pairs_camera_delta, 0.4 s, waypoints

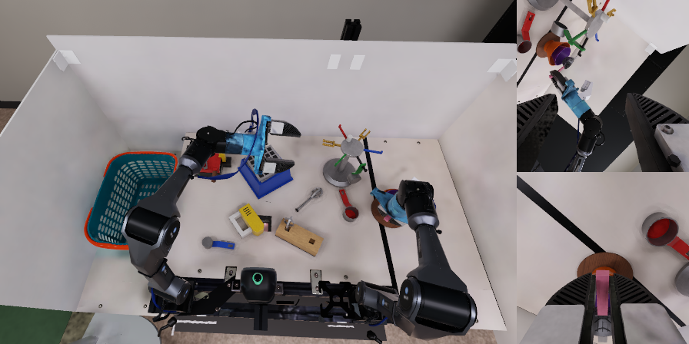R 416 141 854, 19 37 91, -69 -61 39, 13. L 99 -67 765, 96 4 29, 15 -92 -36, 74. Camera 1077, -1 -50 -86

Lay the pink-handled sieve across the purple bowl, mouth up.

R: position x=+3 y=-5 z=+4 rotation rx=+1.0 ry=+0.2 rz=-0.1 grip=-13 | L: position x=+0 y=+0 z=+0 grip=+1
